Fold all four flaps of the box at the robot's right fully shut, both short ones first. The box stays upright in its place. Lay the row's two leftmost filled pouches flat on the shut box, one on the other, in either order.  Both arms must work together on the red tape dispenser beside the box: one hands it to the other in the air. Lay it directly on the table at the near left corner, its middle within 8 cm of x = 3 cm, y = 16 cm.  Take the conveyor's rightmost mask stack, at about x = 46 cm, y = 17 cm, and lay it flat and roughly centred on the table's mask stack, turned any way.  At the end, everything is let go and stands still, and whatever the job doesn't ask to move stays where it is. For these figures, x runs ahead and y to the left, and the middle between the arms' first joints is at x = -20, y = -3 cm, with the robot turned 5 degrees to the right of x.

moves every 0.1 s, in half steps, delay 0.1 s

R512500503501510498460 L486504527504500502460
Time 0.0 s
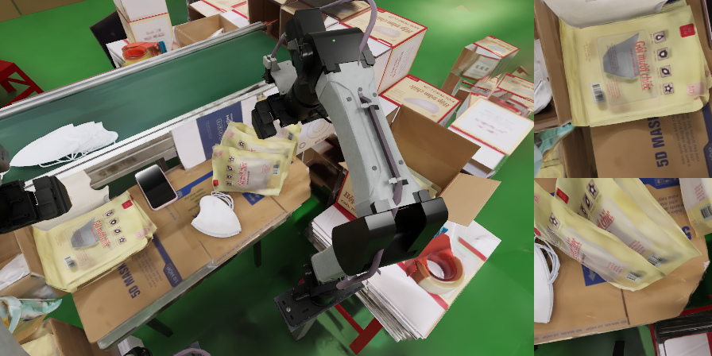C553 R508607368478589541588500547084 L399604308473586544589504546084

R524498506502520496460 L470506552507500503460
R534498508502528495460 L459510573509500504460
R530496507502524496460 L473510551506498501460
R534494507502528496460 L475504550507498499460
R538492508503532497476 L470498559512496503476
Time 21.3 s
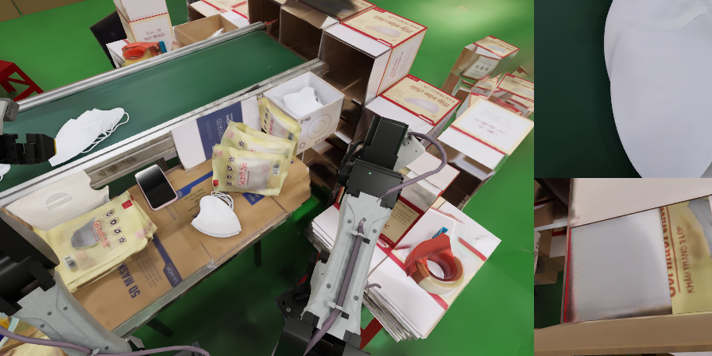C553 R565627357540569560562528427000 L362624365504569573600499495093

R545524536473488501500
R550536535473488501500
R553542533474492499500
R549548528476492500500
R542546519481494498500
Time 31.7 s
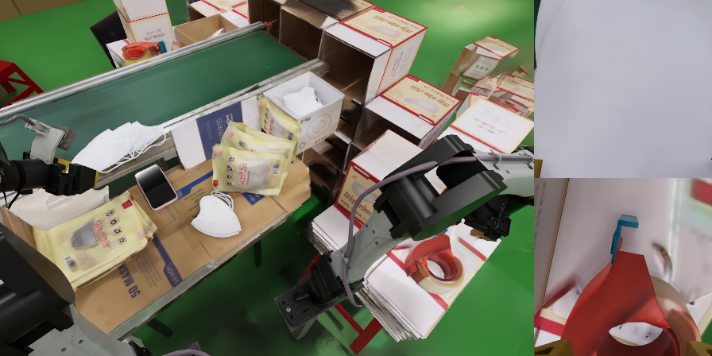C553 R617661335504599509587501450047 L397631351531570564591496460067

R508588517484512506500 L593504463510550502490
R502566505487510505500 L576500472510540502490
R498558499489508504500 L583508480510544502490
R497556497492506503500 L589516483508546501490
R497548497492504503500 L579514485506540501490
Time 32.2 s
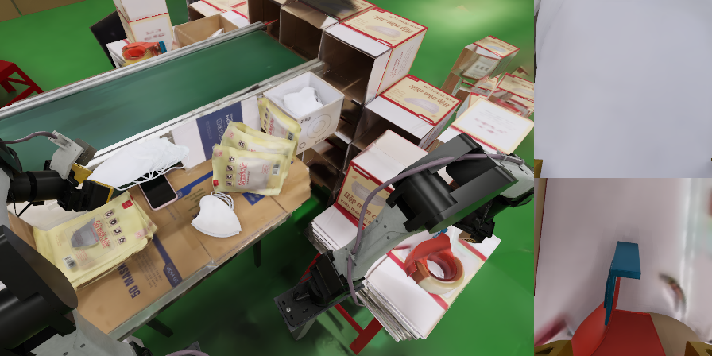C553 R619673338503600505584501446047 L411635345548569554577497436067

R492554494492504503500 L578522491506540501490
R494554495493502501500 L580532496507542499490
R491550496492502503500 L576536497503538497490
R491538496492502503500 L575546503502540496490
R493526497495502502500 L574560507498540495490
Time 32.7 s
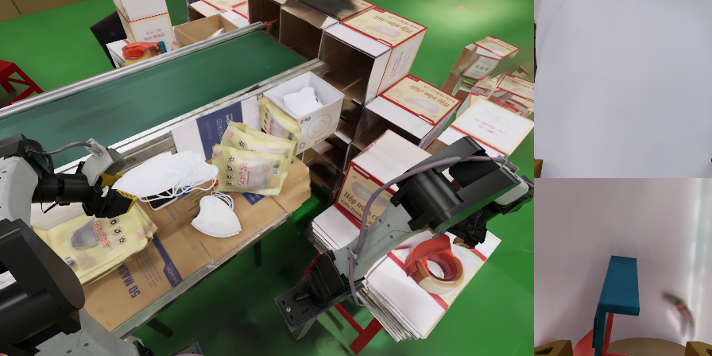C553 R619680338502600504584501446047 L422640346558569545559502420067

R495518496495502502500 L574566507494538493490
R492516499495514502490 L575568505494538493490
R489516500495526502490 L576566507496540494490
R487516499495530502495 L572562506496538494490
R487514501495538502474 L567568506498536495490
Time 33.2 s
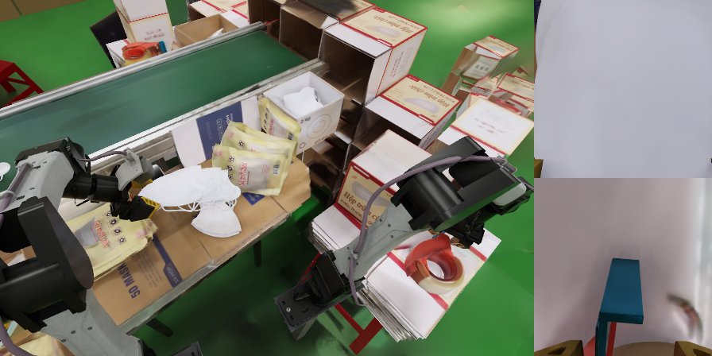C553 R618680338501600504580501440038 L434652349567569529540500408067

R488512501494542499474 L562568508500534496490
R491508500495538498488 L550554505500526496490
R495506498495526498487 L539552500498520495490
R497502497495516498488 L529550500500514496490
R502472495495506496495 L524554495497510497490
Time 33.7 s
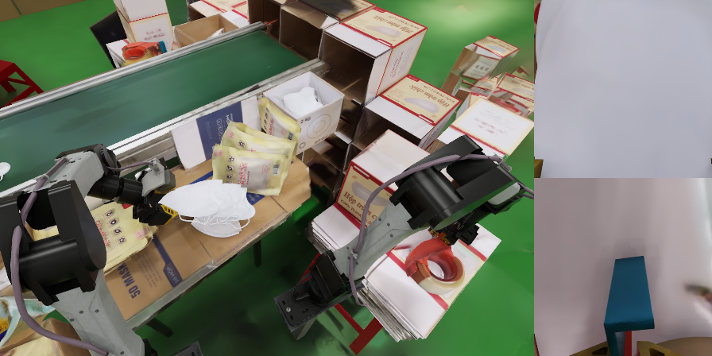C553 R616682338500600502567501425005 L440663352570568520526502403067

R506442492 L525558489494506495490
R511432494498502495500 L522548486492504494490
R524410495500502489496 L520548485492504494490
R537392501504502482496 L520550485492504494490
R537394501504502482496 L520548485492504494490
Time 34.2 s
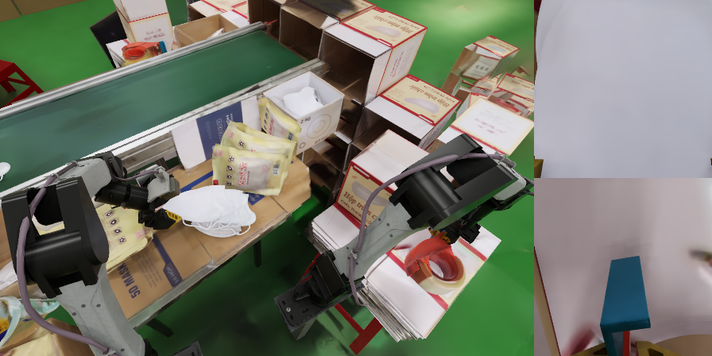C553 R615673337495600499566503425005 L441671352570568520524503403067

R533418499504500480496 L521536483490504493490
R527448499503500484496 L520522485492502494490
R519464497501500487496 L519514487494502495527
R519466497501500487496 L519512487492502494527
R518466499501502487496 L519510487492502494521
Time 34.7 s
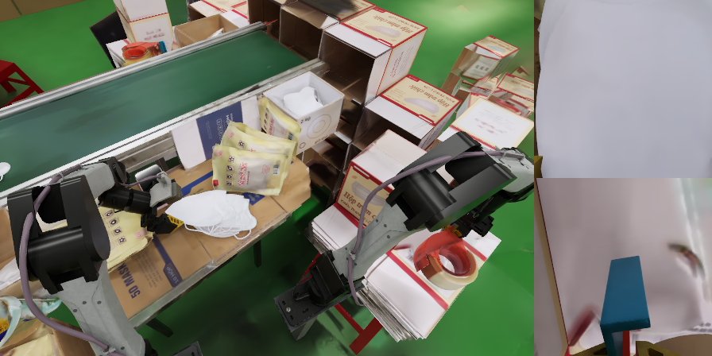C553 R616669337498600500567502425005 L441673351570568519524503403092

R518466499501502487496 L519510487492502494500
R516468498500502489496 L516512488494502495500
R512474497500500491496 L512510492495502498500
R508486497 L501488494
R502498496 L494470495
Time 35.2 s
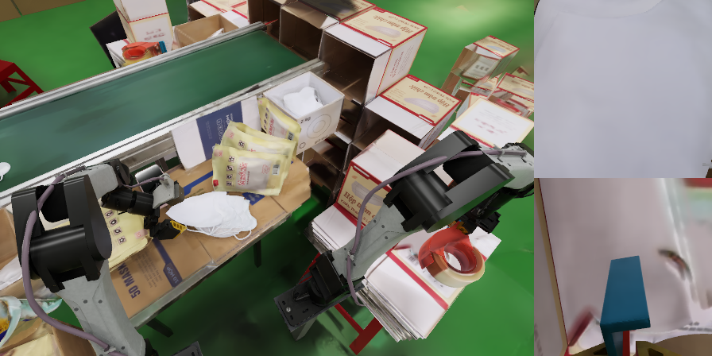C553 R618664338502600502566500425005 L443674349572567516523499403092

R502502496 L488458501
R502502496 L485460515509500504500
R501502498 L482456521513500506500
L480452520513500506500
L478450519513500506500
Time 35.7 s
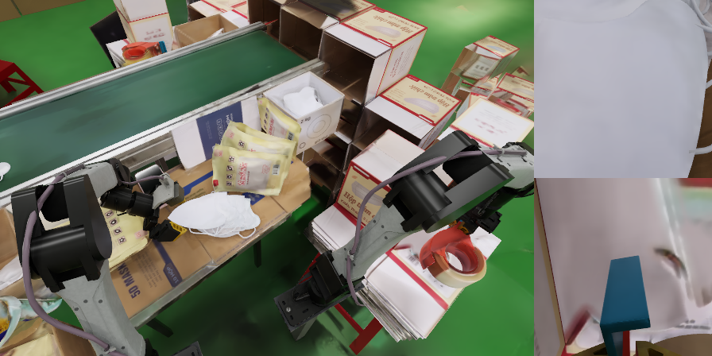C553 R619664337503600501566499425005 L444672347574566512522492403092

L478450521515500507500
L476450520516500507500
L475450517516498507500
R499504502 L475448517516498507500
L477450518516498507500
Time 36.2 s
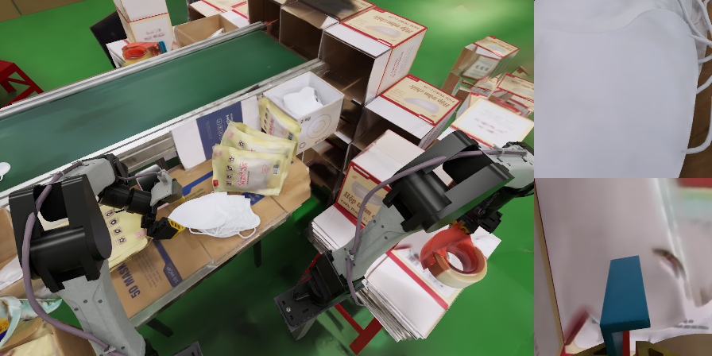C553 R619664337503600501566499425005 L444669347574566511522491403092

R498504499 L478452521516498507500
R497504501 L478456519516498507500
L478456519516498507500
L479458517516498507500
L479458517516498507500
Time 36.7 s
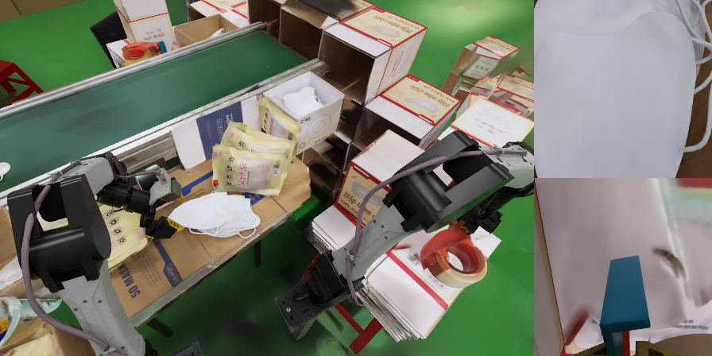C553 R619664337503600501566499425005 L443668348574566512522492403092

L482464516515498507500
L490478509509500504500
L497494503
hold
hold
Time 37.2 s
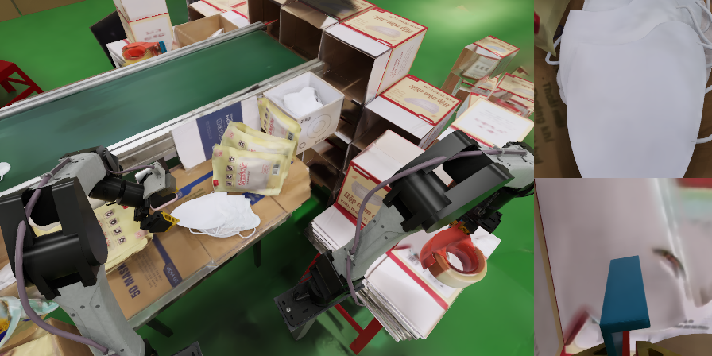C553 R619664337503600501566499425005 L441663350573567517523500403092

hold
R498504499
R498504499
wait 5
R497474492503500497496 L498504499
R498444486505498494496
R499416482507496490496
R509416491509496484496
R514400498514496478496
R503394499516494479496
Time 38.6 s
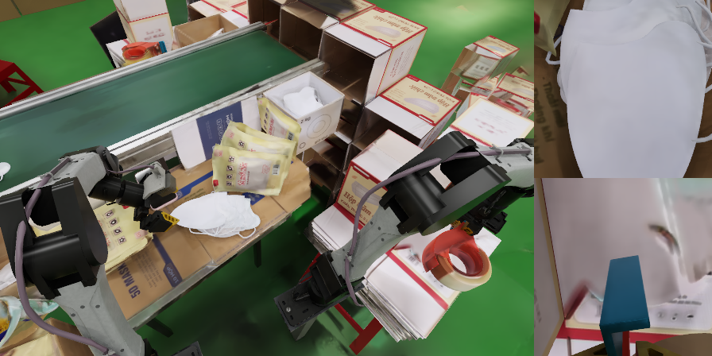C553 R617657334503600501568499427005 L441663350572567517522500403092

R494384495515494481496
R502404501515496481496
R494406508516494479496
R480408511516492483496
R468396512518492484496
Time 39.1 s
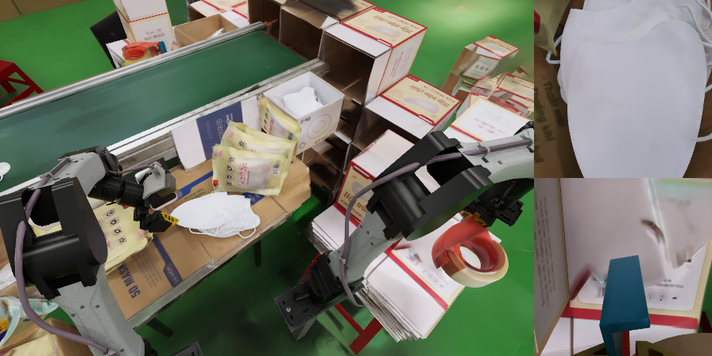C553 R613643332508600505570498429005 L441663350572567517523500403092

R483408514519492482496
R477412523521492483496
R462418527522490486496
R449412532522488486496
R462422531520490485496
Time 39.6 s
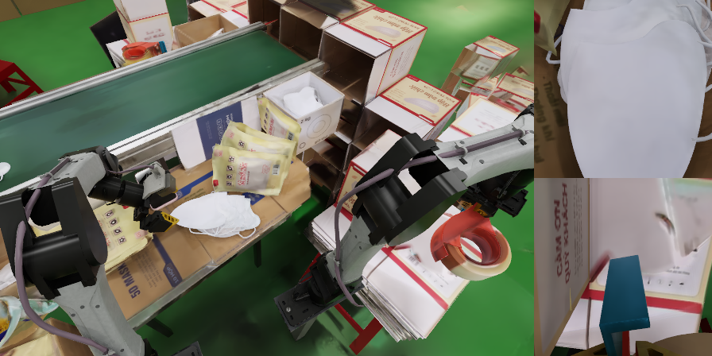C553 R606631333513598512573499431005 L441663350572567517523500403092

R458426536523488488496
R449434541524488491496
R435430548527486494496
R448438538523490493496
R446442542526492496496
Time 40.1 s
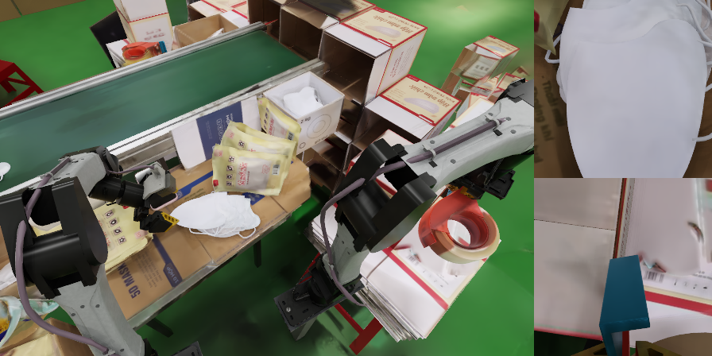C553 R596621339513597522578503438005 L441663350572567516523499403092

R441448548527492499496
R425446554528488501496
R442452542526492501496
R437458542526492505496
R431464546525492507496
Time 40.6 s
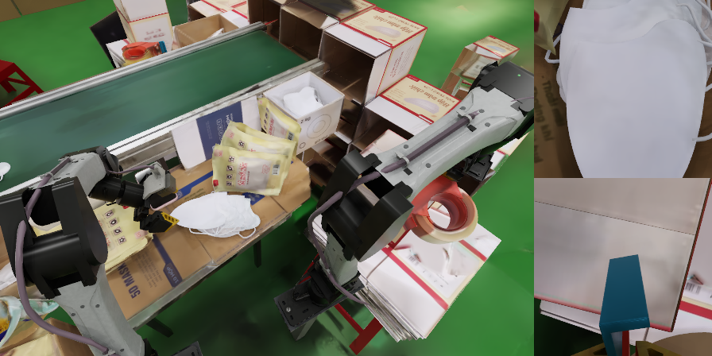C553 R586616346512594532582509444005 L441663350572567516523499403092

R417466555527488512496
R432472540523492512496
R430480539521492516496 L507494499498492495460
R424488543522490521496 L513490499494484489460
R410486550524488524496 L521484498490476483465
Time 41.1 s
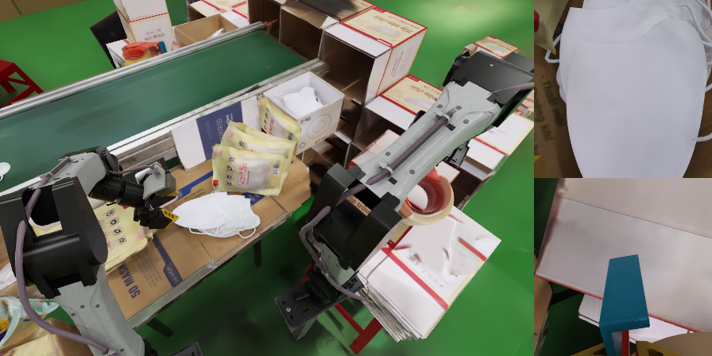C553 R573612354504591541586518452005 L441663350572567517524499403053

R430482539522492519496 L521482492490478483483
R430482539522492521496 L523470493491478481492
R423486540520490524496 L522460495494476480500
R409486547522486529496 L525454494493472477500
R427486536519490526496 L521460492494478480500
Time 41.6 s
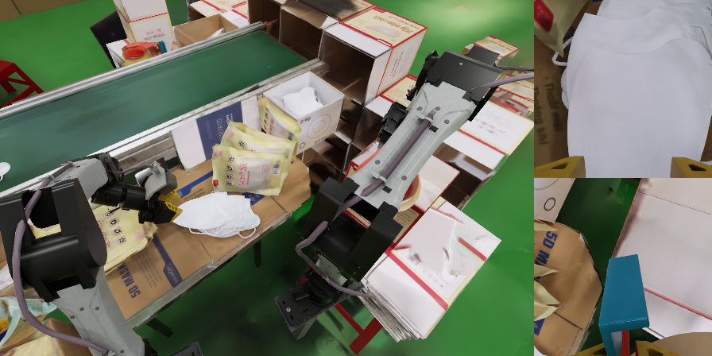C553 R559612362490587549587531463005 L443663350576561524537490408037

R424484534516490527496 L519460491492478479500
R415486534516488529496 L519460491493476477500
R401486539518484534496 L520458489490472474500
R425486526515490531496 L517460490492478479500
R422486522512490532496 L516458488489478475500
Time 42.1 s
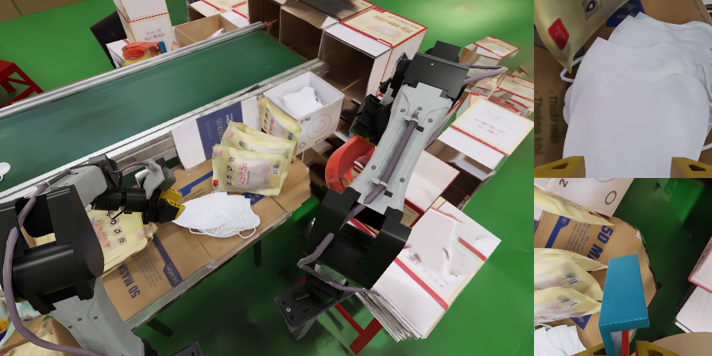C553 R547612367477582552586542471005 L445660351577555531547483414037

R412486525511488534496 L516458488489478475500
R396484528512484538496 L515456487488476473500
R391484524510482542496 L515452487487474470500
R389484518506482544496 L514452484486474468500
R391484513504482545496 L513452482484476467500
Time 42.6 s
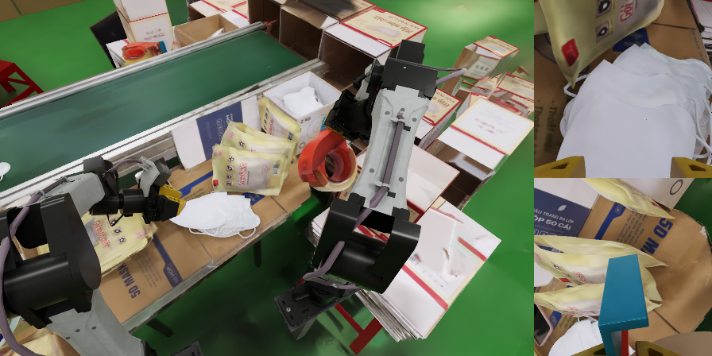C553 R531613373460576552581555482005 L445656350578548540556472422037

R392484507500482544496 L511452481482476466500
R389484503498482545496 L510450483484476467500
R393482499498480545496 L511452481484478467500
R393482494495480546496 L508450477481478463500
R393482490493478545496 L506452476480478462500
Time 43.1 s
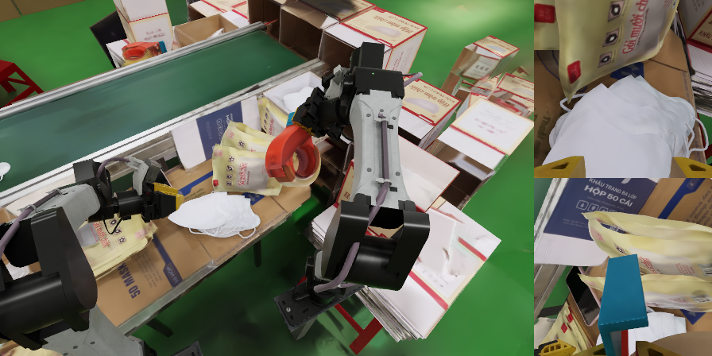C553 R513614376441567546572569491005 L445650350579538549562457434037

R396482487489478543496 L506454476481480463500
R397484480487476544496 L504452476480482462500
R395486480485474544496 L503452473478482462500
R403488477481476542496 L503454473481482465500
R403490472478474540496 L501452472481482463500
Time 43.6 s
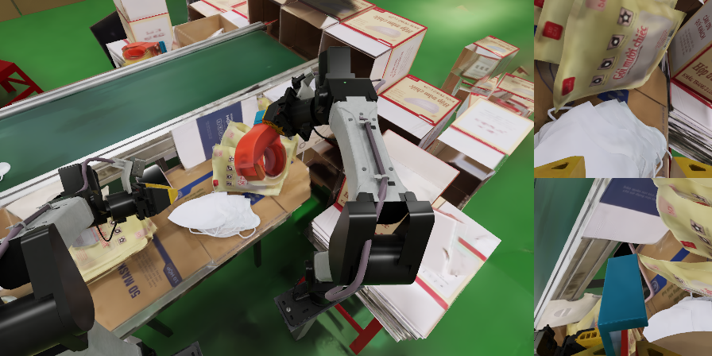C553 R493613376424555534558582499005 L442642348577528558561441448037

R400490469476472540496 L500452470478484462500
R407490467477472538496 L500458470475486463500
R410490460475470537496 L499458469478486462500
R410490456473468536496 L497456468478484462500
R417490454474468534496 L498460466477486463500
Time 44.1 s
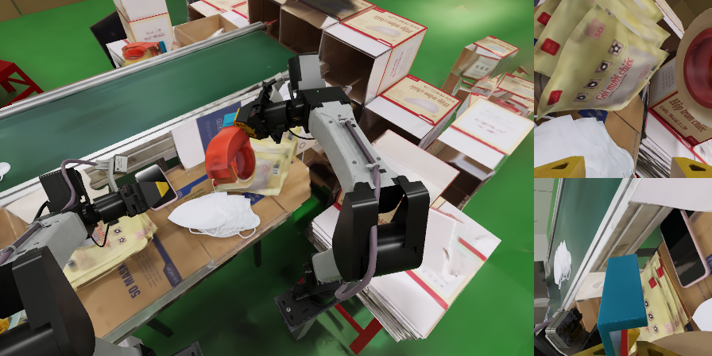C553 R476614373412543519544590502005 L439635346574520565554426461037

R418490448472466533496 L498460466476486461500
R418490444470464533496 L494458464476486461500
R429490444472466529496 L498466466475488463500
R431492439469462526496 L496462465476488461500
R428490435471460526496 L492462464474486460500
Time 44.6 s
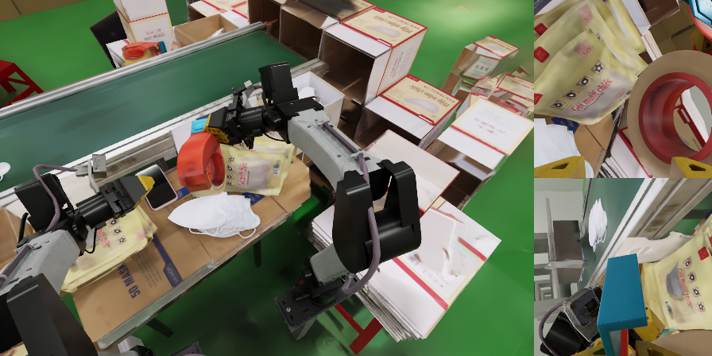C553 R462614367405531503531595502005 L435628343570513571544415472037

R441490441474462524496 L496468465477488463500
R443494431471460522496 L494466464478486462500
R444494429473456521496 L494466464477486459500
R454496436473460516496 L495474467476488461500
R463500435473460512496 L497476468476488461500
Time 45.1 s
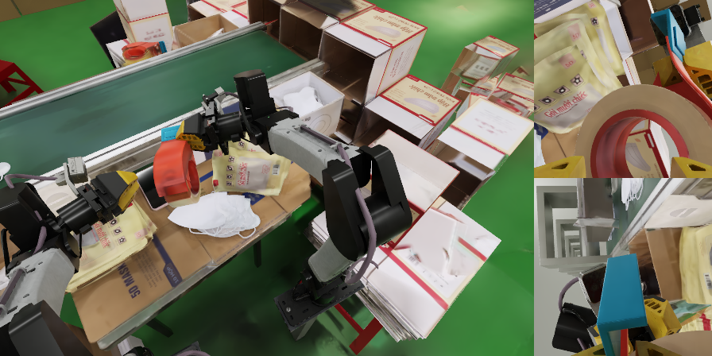C553 R448612359403517482517599502005 L431620338563507577529406485037

R470498440477462512496 L499478469479490464500
R471496441482462512496 L499478469480490467500
R480500447482468507496 L501484474484492473500
R485504454482470505496 L502486475487492475500
R490504458485472504496 L503490477490494478500
